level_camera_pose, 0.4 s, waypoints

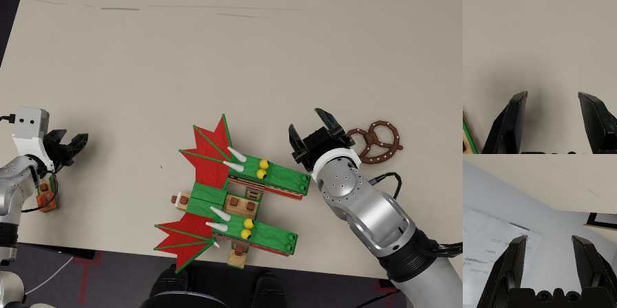R 115 638 254, -22 55 81, -82 35 -46, 40. L -306 813 296, 26 65 71, 96 -17 -20, 45. Camera 919, 0 95 30, 100 0 0
R529660314478555581418535454040 L423703324526565571596483480045

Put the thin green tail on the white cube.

L398720317478571567594498533046
